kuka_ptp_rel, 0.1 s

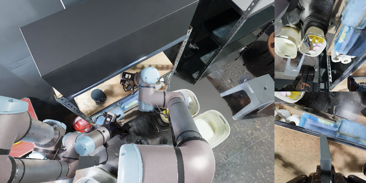R joints 84 -94 139 -152 -70 -48, 434 -126 116, 30 31 -90, -71 70 0, 20. L joints -11 -83 160 -200 -56 -41, 209 -87 92, 47 -56 -69, 77 64 0, 88. Camera 14 -145 1057, 36 -2 -93, -5 -100 0

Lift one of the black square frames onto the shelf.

R: PTP_REL {A1 0.04, A2 0.19, A3 0.02, A4 -0.23, A5 -0.01, A6 0.04}
R: GRIP(0.3)
L: GRIP(87.4)
